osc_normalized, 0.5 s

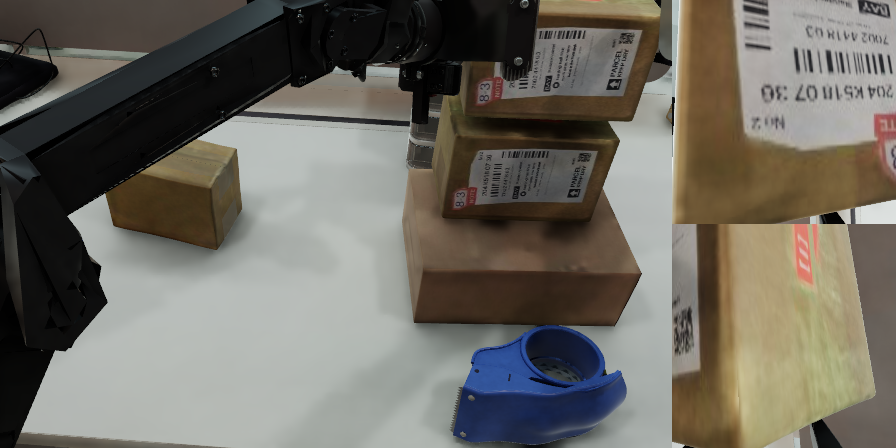R 520 -288 304, 64 59 -50, 59 3 81, 45. L 513 -94 298, 76 -54 -37, -45 -1 -89, 47. Camera -117 10 623, 73 1 -69, 5 -100 3

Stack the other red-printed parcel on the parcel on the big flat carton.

[0.003, -0.007, -0.003, 0.002, -0.007, 0.002, -0.02, 0.004, 0.004, -0.007, 0.001, -0.004, -0.006, -0.07]
